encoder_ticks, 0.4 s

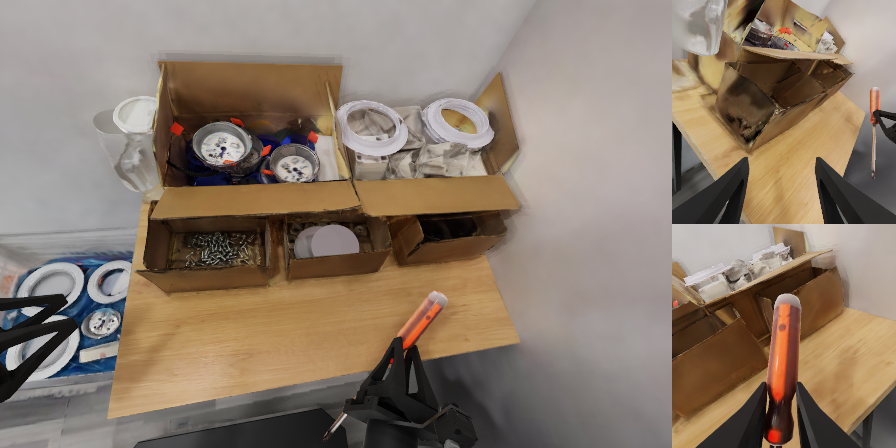R joints 23 20 24 -141 -4 -65 24, 267 -296 96, 88 -45 -18, -48 -82 -31, 22. L joints 2 -15 -1 124 63 -12 -66, 350 99 127, 53 -81 -26, -68 -58 45, 51. Camera 237 -144 503, 47 -19 -86, -14 -98 14
2306,2272,2324,448,2003,1309,2318,22,2074,1881,2038,3462,2763,1916,1294,51

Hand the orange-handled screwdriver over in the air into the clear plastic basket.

2348,2332,2380,432,1969,1394,2201,0,2115,1907,1979,3442,2871,1903,1269,51
